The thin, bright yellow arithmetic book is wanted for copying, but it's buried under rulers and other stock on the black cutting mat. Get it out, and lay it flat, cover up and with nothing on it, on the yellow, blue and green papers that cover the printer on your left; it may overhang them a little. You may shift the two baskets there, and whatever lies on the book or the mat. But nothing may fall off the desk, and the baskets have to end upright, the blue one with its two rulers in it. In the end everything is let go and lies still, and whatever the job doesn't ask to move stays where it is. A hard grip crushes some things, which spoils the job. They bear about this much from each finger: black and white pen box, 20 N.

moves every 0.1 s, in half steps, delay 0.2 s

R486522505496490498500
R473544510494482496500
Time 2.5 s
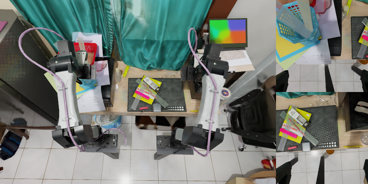C562 R570664362501589545600501495089 L434663366500590545600502497090

R457566515490472495491
R453574517487468491491
R457566521491468491494
R459568525491468489493
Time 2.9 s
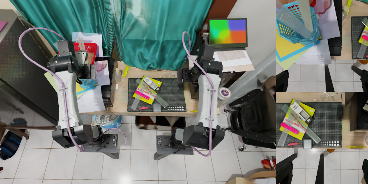C562 R564672363497592540600501506081 L434663366500590545600502497090

R461572524491468489493
R459572523491468489500
R459574523489468491494
R459574523491466491494
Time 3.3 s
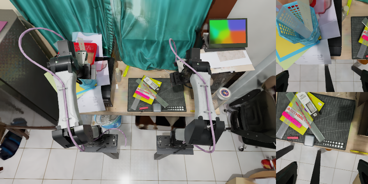C562 R556684366494594533597498523074 L434663366500590545600502497090

R459572523491466491500
R459574519489466489493
R457574521489466489493
R457574519489466489500
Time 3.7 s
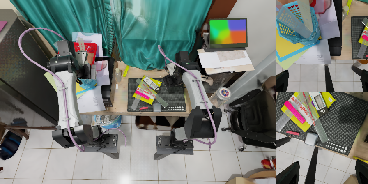C562 R549695369492596526592497539066 L434663366500590545600502497090

R459576517489466491494
R459576515489466491494
R459576515489466491500
R457578513487464489493
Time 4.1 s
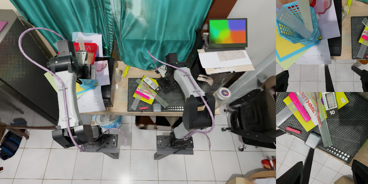C562 R542707373492598519584496555057 L434663366500590545600502497090

R457580513487464489493
R459576511487466491500
R459572515489464491494
R457566521489464491494
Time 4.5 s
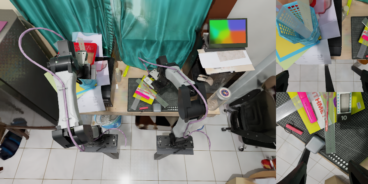C562 R534720375493599511573498568051 L434663366500590545600502497090

R455560523491464491500
R455562523492466493495
R457566517492468493495
R463560514492474493500
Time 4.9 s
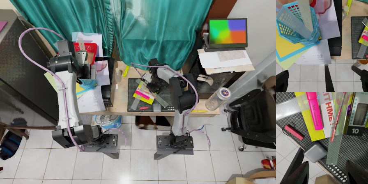C562 R527731379495600505560499580043 L434663366500590545600502497090

R461562513494482494500
R461560515496490496500
R463558514498494496500
R474542508
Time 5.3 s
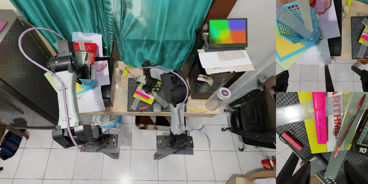C562 R520741381496600502552500586041 L434663366500590545600502497090

R480534505
R482528505
R482532507
R484532501
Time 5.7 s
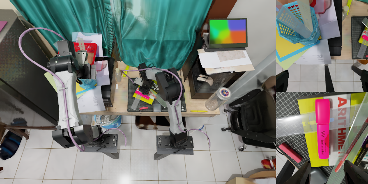C562 R516747383496600503550500587041 L434663366500590545600502497090

R488528497496502496500
R490524497496502496500
R490520499
R490522499496502496500
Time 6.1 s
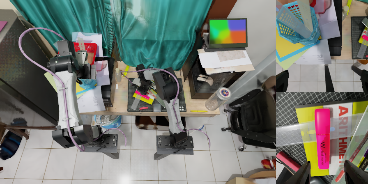C562 R514751384496600503550499587041 L434663366500590545600502497090

R492522497494502496500
R494520494494502496500
R497514492494500496500
R499510490494500496500
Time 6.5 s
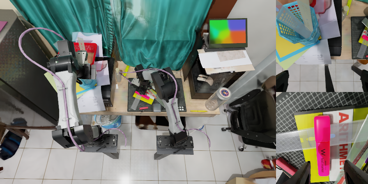C562 R512753386496600503550499586041 L434663366500590545600502497090

R501508490496500496500
R501508490494500496500
R501508488494500496500
R501508488494500496500
R503506488494500496500
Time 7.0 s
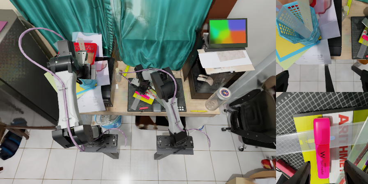C562 R512754386496600503550499586041 L434663366500590545600502497090

R505504490
R504502494
R504500498
hold
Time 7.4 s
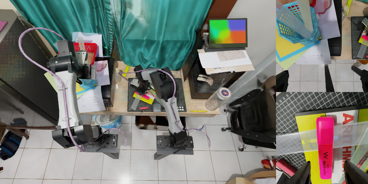C562 R512755385497600501550501587041 L434663366500590545600502497090

hold
hold
R508518496
R515536489
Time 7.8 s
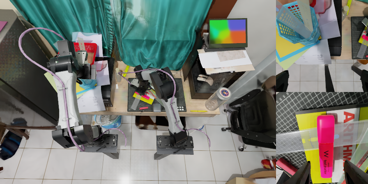C562 R512755384498600500550501586041 L434663366500590545600502497090

R515548489
R511554489
R504540498
R502522504
R502510504
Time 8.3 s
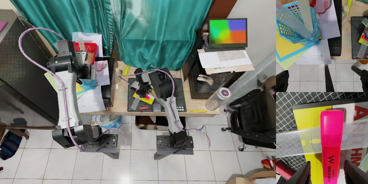C562 R513762382498600499550502586041 L434663366500590545600502497090

R504506502
R504506498
R506508496
R506508496
